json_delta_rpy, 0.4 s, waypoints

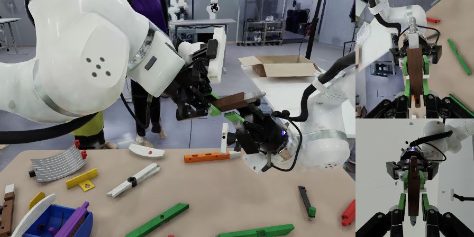R 393 -120 355, -39 66 64, -78 14 -62, 30. L 396 -83 359, 39 -66 -64, -77 15 -62, 20. Camera -90 -28 567, 90 3 -44, 3 -100 -2

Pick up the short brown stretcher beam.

{"right": {"position": {"x": 6.8, "y": -11.4, "z": -11.5}, "rotation": {"roll": 0.1, "pitch": -0.3, "yaw": 0.2}, "grip": 0.34}, "left": {"grip": 0.00}}
